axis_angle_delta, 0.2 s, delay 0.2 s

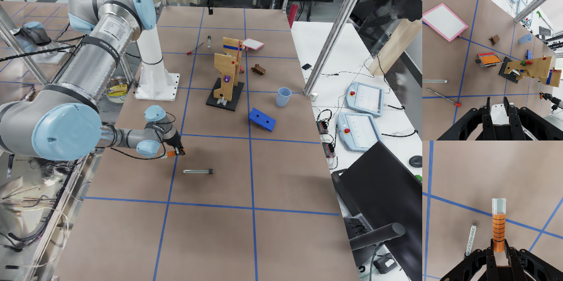R 235 -559 78, 24 7 -97, -32 95 -1, 27. L 330 325 345, 9 -45 -89, 17 -87 46, 35. Camera 414 -1141 1008, -3 58 -82, 100 6 0

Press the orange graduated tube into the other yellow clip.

right position: 5.8 6.5 1.3; rotation: -0.69 -0.14 0.71 28.5; gripper: 0.0
left position: 0.0 0.0 0.0; rotation: 0.86 0.45 0.24 0.1; gripper: 3.5
